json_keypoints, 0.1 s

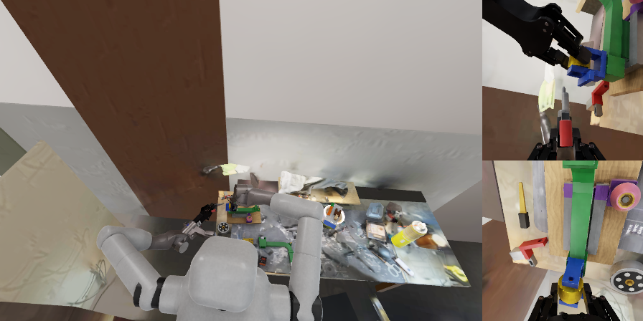R 488 41 109, 22 26 -94, -96 -9 -26, 32. L 476 147 106, 85 -52 -6, -19 -20 -96, 19. Camera -102 -39 1193, 65 4 -76, 8 -100 2
{"right": {"points": [461.3, 9.7, 221.7, 513.1, 43.6, 115.7, 463.4, 38.9, 102.5]}, "left": {"points": [374.2, 209.8, 113.7, 472.7, 143.5, 87.6, 480.0, 151.1, 124.9]}}

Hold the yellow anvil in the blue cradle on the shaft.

{"right": {"points": [461.4, 9.7, 221.7, 506.6, 43.0, 113.9, 469.9, 39.5, 104.2]}, "left": {"points": [379.9, 215.1, 105.9, 476.2, 144.2, 89.7, 479.0, 146.6, 114.1]}}
